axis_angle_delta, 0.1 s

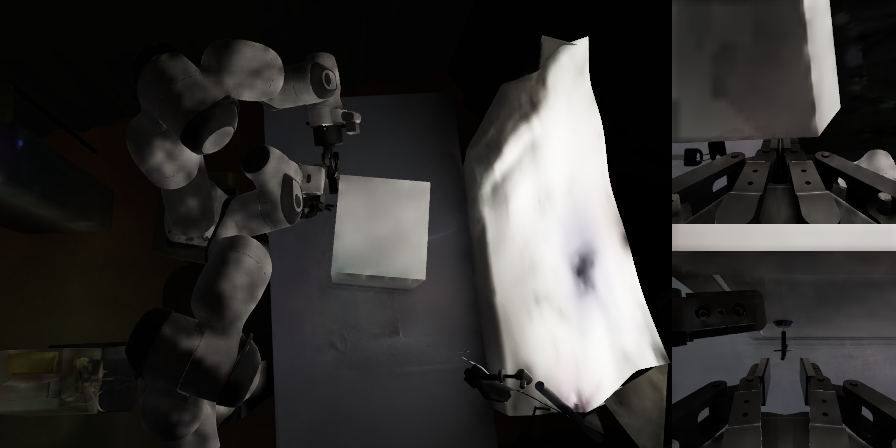R 306 243 170, 37 -4 -93, -12 -99 0, 25. L 348 269 215, 7 -94 -32, -16 -33 93, 1. Camera 345 -128 1499, 0 23 -97, 100 -4 0

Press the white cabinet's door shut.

right position: 0.0 -0.1 0.2; rotation: 0.09 -0.70 0.71 0.3; gripper: 2.5
left gripper: 0.0
